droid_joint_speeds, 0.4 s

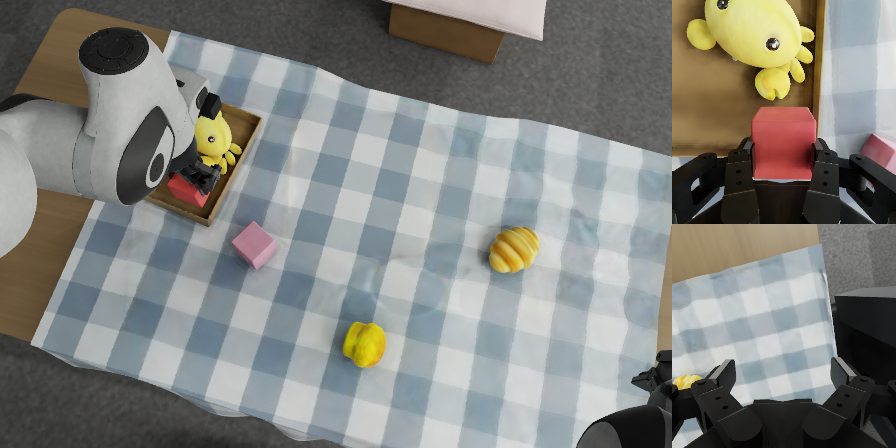R joints -8 -29 -6 -157 -4 128 48, 350 -338 244, 0 0 -100, -97 24 0, 85. L joints 3 24 0 -123 1 147 -35, 569 272 77, 0 1 -100, -16 -99 -1, 41. Camera 267 -35 903, 33 8 -94, 24 -97 0

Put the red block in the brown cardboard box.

[0.00, 0.00, 0.00, 0.00, 0.00, 0.00, 0.00, 0.00, 0.00, 0.11, 0.00, 0.01, 0.00, 0.09, 0.00, 0.99]
